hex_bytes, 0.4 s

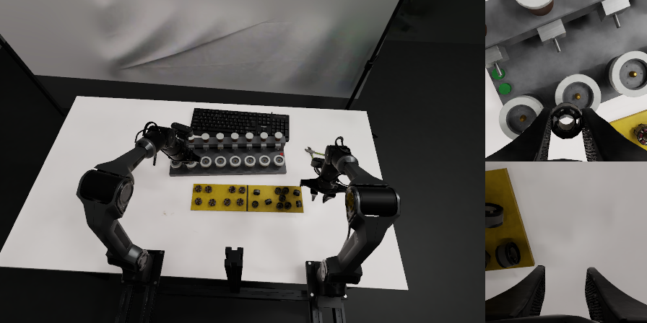R 295 909 380, -3 98 -19, 98 0 -18, 33. L -201 877 521, 10 97 24, 94 -1 -35, 24. Camera 983, 2 86 50, 100 -2 0

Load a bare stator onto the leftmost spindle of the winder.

800800800800800800ACE7E572082581D802785E0B
